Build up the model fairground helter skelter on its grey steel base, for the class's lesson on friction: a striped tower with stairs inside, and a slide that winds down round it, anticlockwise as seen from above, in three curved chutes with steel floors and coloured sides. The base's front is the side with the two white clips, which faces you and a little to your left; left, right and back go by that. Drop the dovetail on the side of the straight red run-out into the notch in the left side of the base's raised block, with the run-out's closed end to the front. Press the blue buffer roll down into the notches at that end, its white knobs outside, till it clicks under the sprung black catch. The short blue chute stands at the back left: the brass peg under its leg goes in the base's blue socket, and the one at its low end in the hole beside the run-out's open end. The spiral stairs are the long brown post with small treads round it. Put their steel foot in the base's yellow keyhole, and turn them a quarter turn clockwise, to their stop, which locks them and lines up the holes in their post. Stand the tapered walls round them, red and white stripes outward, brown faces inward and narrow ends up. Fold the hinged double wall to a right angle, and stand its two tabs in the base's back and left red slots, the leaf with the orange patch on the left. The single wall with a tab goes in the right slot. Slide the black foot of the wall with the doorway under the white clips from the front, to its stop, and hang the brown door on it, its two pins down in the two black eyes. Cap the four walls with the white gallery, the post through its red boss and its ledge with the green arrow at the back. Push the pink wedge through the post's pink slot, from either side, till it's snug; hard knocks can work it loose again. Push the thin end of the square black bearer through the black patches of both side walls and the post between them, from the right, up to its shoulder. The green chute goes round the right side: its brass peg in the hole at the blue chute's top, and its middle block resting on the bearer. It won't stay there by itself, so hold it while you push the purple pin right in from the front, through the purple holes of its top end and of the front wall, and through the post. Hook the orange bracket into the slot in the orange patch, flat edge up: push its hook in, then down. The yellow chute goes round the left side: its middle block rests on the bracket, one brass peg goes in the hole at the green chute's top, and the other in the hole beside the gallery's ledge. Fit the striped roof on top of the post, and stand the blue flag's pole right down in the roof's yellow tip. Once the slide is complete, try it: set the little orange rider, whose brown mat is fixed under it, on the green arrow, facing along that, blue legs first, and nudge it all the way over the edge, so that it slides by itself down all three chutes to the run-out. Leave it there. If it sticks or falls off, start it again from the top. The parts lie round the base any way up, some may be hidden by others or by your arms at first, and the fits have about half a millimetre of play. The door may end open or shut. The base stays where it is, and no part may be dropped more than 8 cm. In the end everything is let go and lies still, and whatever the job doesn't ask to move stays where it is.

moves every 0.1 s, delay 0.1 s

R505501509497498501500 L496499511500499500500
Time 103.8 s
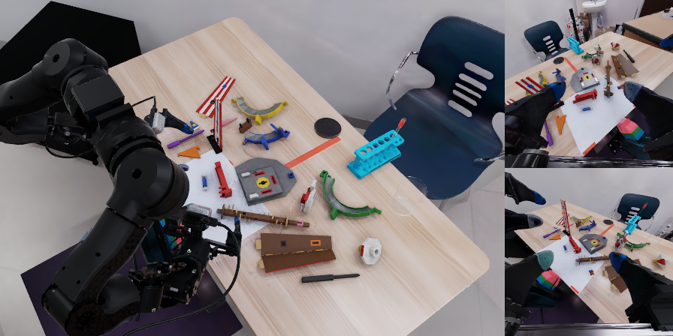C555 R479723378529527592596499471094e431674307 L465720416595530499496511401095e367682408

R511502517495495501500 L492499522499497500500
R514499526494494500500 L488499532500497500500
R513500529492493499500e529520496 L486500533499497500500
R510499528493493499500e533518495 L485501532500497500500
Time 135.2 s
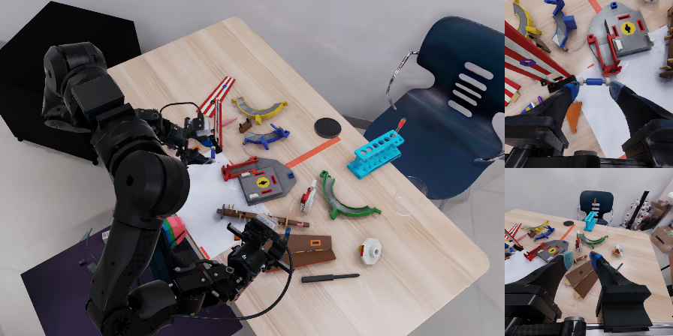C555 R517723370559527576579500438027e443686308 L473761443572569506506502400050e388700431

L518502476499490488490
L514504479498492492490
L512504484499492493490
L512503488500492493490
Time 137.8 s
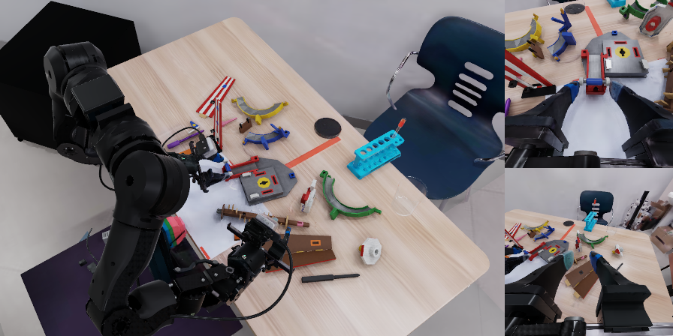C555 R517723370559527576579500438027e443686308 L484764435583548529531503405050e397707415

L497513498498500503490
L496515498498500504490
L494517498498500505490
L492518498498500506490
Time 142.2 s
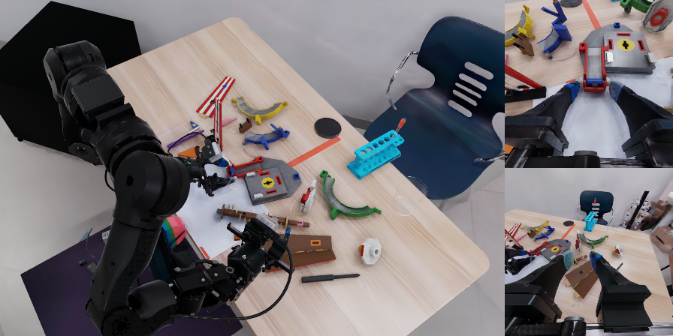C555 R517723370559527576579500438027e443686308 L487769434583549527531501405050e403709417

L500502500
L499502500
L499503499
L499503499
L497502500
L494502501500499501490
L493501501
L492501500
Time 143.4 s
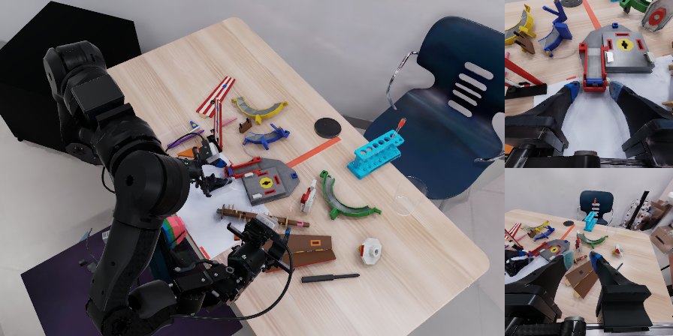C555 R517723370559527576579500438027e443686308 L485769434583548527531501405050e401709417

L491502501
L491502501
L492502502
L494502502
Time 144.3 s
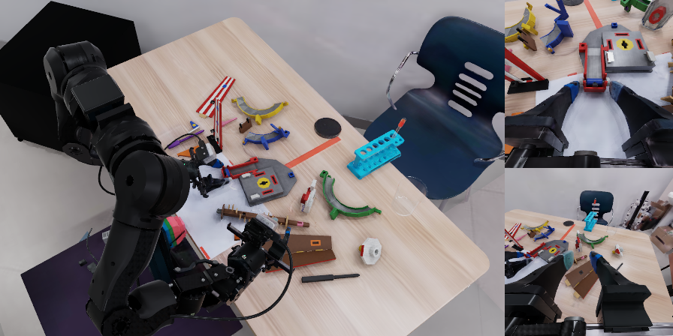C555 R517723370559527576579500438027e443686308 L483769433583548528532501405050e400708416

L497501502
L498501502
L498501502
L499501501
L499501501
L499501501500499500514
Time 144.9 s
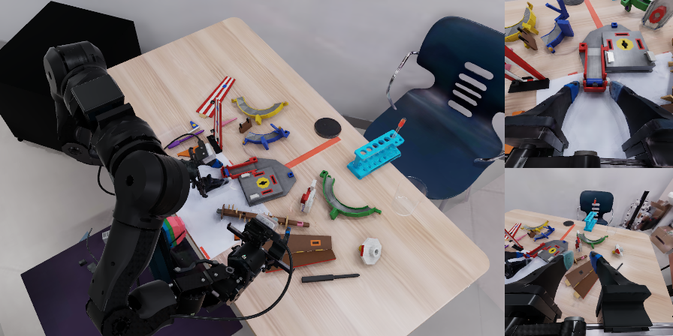C555 R517723370559527576579500438027e443686308 L483769434583549528532501405050e400708416

L499501501500499500510
L499501501500499500508
L506495497
L507494497500501497500
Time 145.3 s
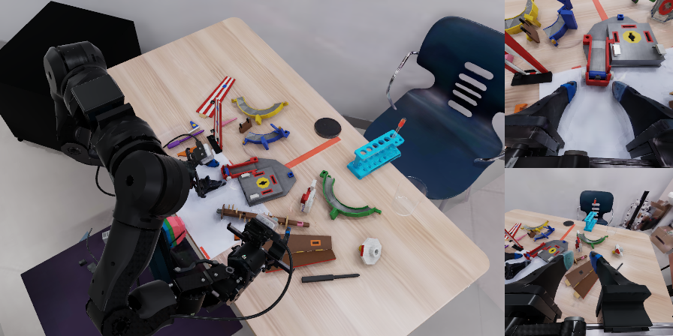C555 R517723370559527576579500438027e443686308 L481772435580551530534502406059e399708416

L507495498
L504494496
L499493495500502498500
L492490493
L483490493
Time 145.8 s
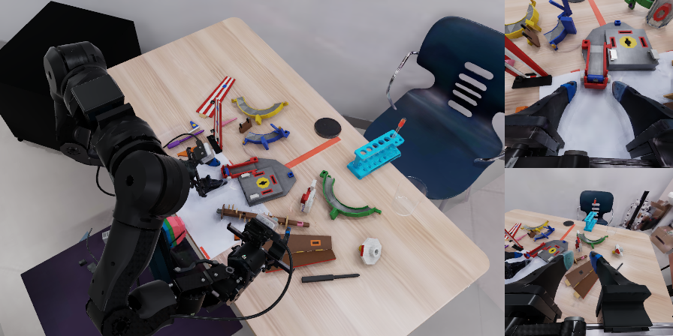C555 R517723370559527576579500438027e443686308 L481769434582549530533501406059e398707416

L481488492501502502500
L481488491502503504500
L494487494506507508500
L505487495508511512500
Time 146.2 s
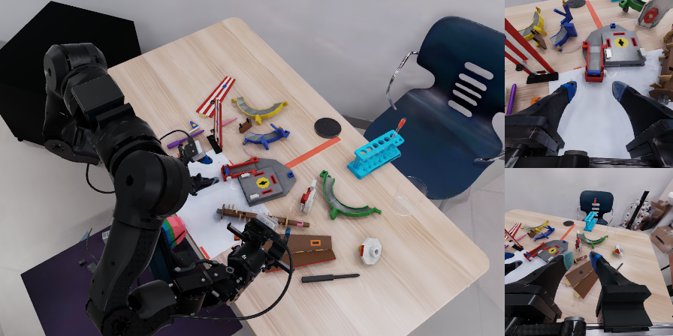C555 R517723370559527576579500438027e443686308 L476765432581551528530505405059e391705417

L515483500510512511500
L520480504511513510500
L523479506511513509500
L525478506511513508500
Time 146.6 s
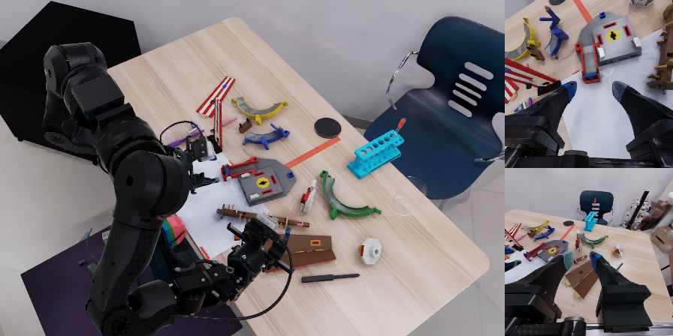C555 R517723370559527576579500438027e443686308 L479761431574563523512521403059e392704422

L525479507512513508500
L525480508512514508500
L525480510511514508500
L524480512511514508500
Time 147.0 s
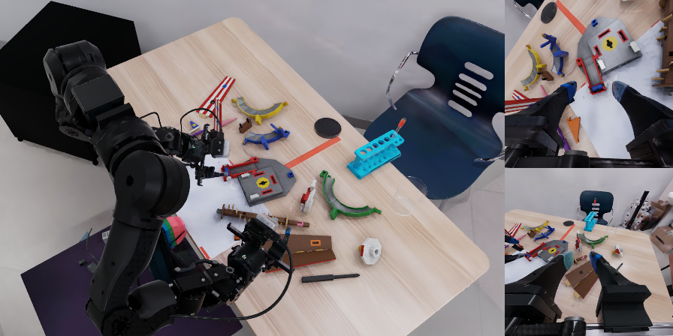C555 R517723370559527576579500438027e443686308 L486755432568571519490535407059e398705429

L523481514512514508500
L521482514512514509500
L519484515511514509472
L518486516511514509472
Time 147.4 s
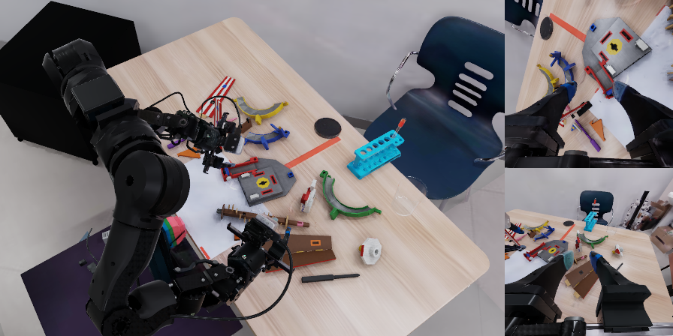C555 R517723370559527576579500438027e443686308 L492750436560578517467544417054e407705436

L515489518511514509483
L514490518510514510500
L512493519510513510500
L511494519510513510500
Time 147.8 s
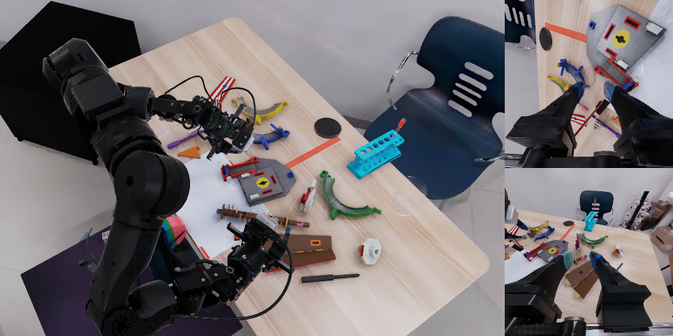C555 R517723370559527576579500438027e443686308 L496748442552584516445547432032e416703442

L509498517510514510500
L509500518510515510500e522482521
L509503516510515510500e522480521
L510503520511515509500
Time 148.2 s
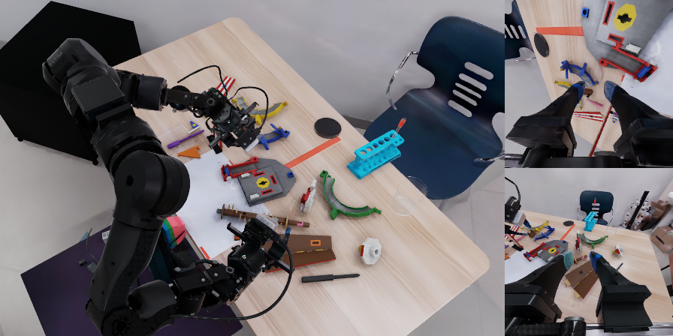C555 R517723370559527576579500438027e443686308 L498749447541589517425544450032e424699447

L512505520511515508500
L512509515511515508500
L513510507509513506500
L514508505508511504500
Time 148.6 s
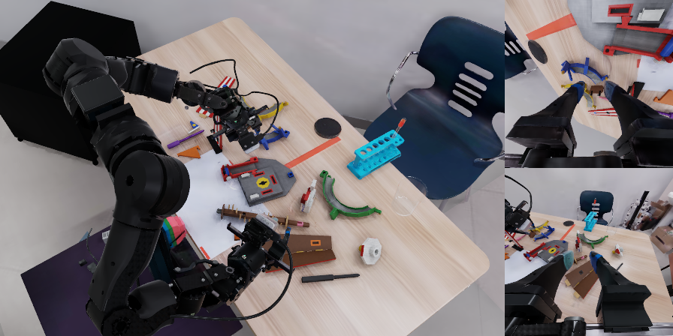C555 R517723370559527576579500438027e443686308 L500753453535591522414540470032e430694451

L511504503505506502500
L508504501503504501500
L508505500502504501500
L507507500502503501500
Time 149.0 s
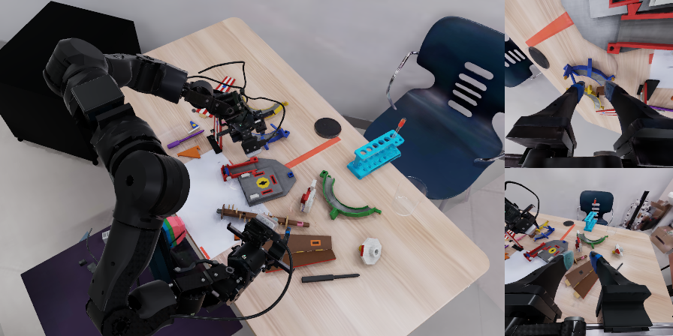C555 R517723370559527576579500438027e443686308 L503757455533591526409538482032e436691450

L506504499
L506504499
L506505500
L505505500
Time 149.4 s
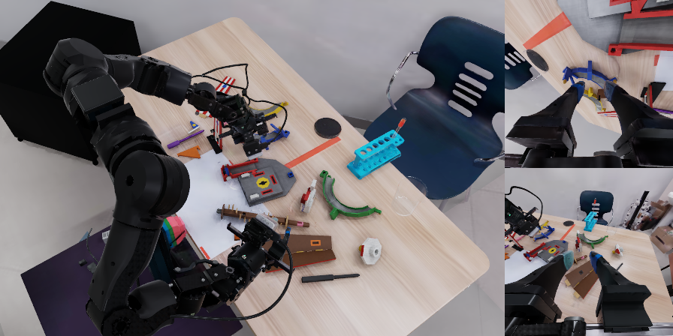C555 R517723370559527576579500438027e443686308 L505759456532591527409537484032e438691449

L505504499
L504501498
L503499498
L503498498
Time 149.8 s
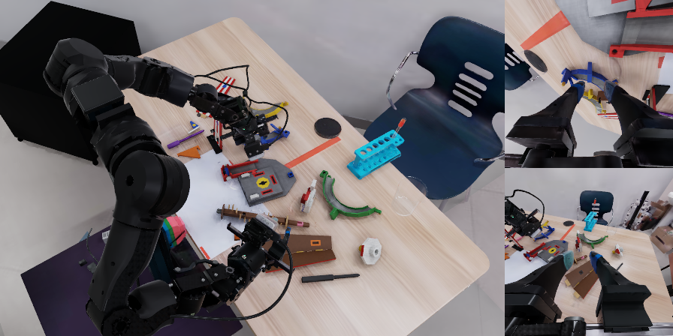C555 R517723370559527576579500438027e443686308 L505761456532591527409537484032e440691448

L503499499
L503499499
L502499499
hold
hold
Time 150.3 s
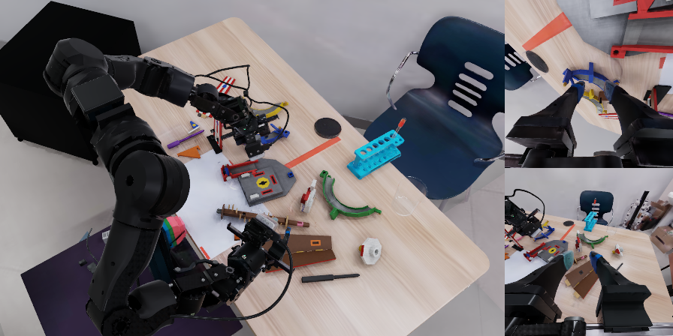C555 R517723370559527576579500438027e443686308 L506761456533591527409538484032e440691448

hold
L504507501500501500500
L507514502500502499500
L507517503
L505517502
L505513501
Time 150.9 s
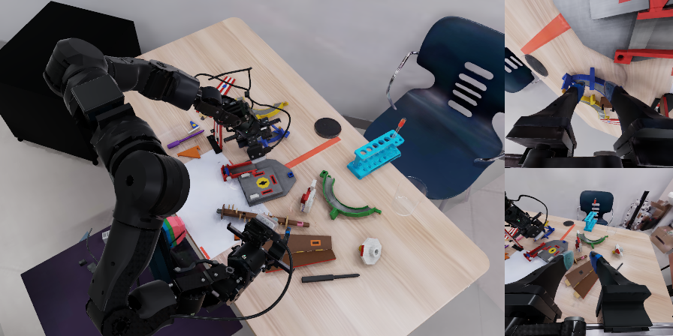C555 R517723370559527576579500438027e443686308 L508766457534590526409539486032e444691445

L505510501
L504507501e508504485
L503505501e506504486
L500507496496498501500
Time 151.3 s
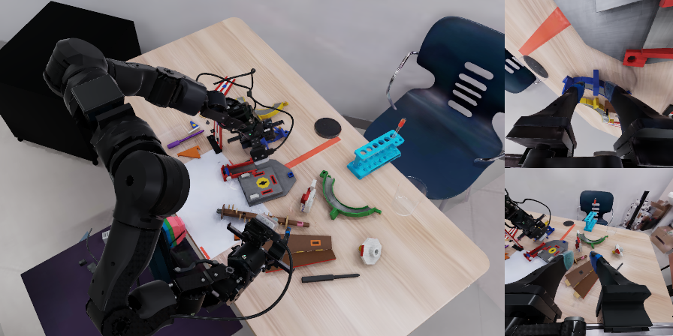C555 R517723370559527576579500438027e443686308 L511768459536589528409540488032e448691440

L497509495497499501500
L498504499499499501469
L499502499500500501469
L499502499500500500482
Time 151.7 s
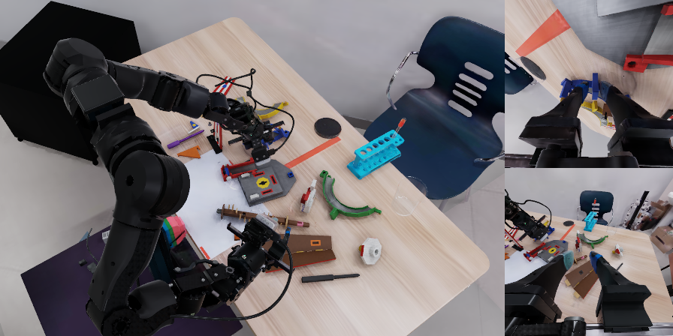C555 R517723370559527576579500438027e443686308 L511770459535590526409539486014e449692437

L498502498499500500492
L498502499499500500492
L498501501500499501492
L497499502
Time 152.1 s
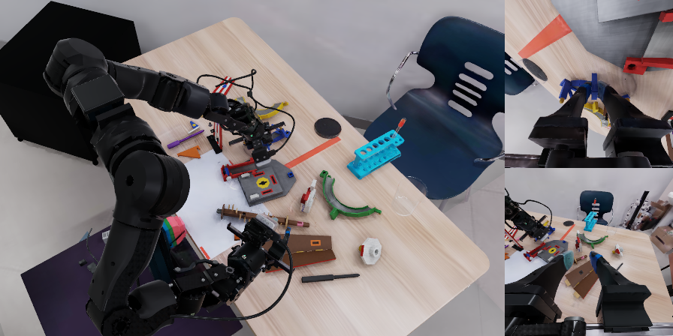C555 R517723370559527576579500438027e443686308 L511770458535590525409539486009e450692437

L498496502
L500492502
L499489504
L500485503
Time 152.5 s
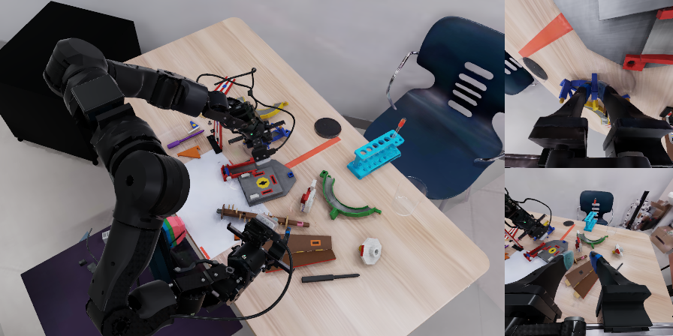C555 R517723370559527576579500438027e443686308 L511768458534591525409538486009e448692439

L500481503
L500479503e486501513
L499478504
L499487503
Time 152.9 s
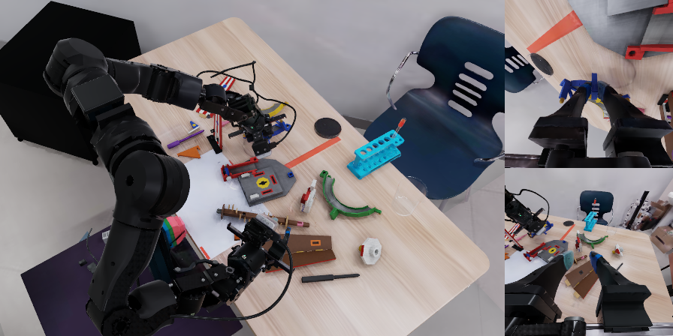C555 R517723370559527576579500438027e443686308 L511761458534591525409538485009e444691444

L498495504
L501496506
L501497503
L501498503
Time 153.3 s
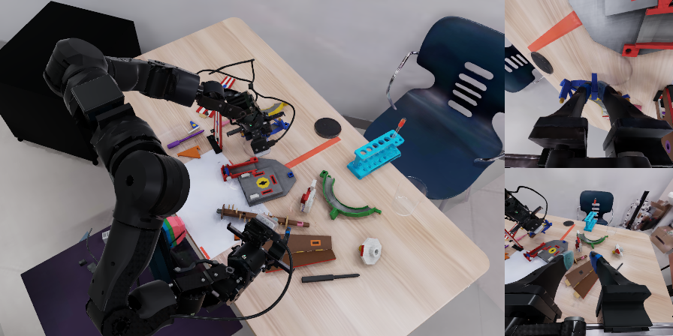C555 R517723370559527576579500438027e443686308 L510760458533591524408537485009e443691446

L501497503
L501498502
hold
hold
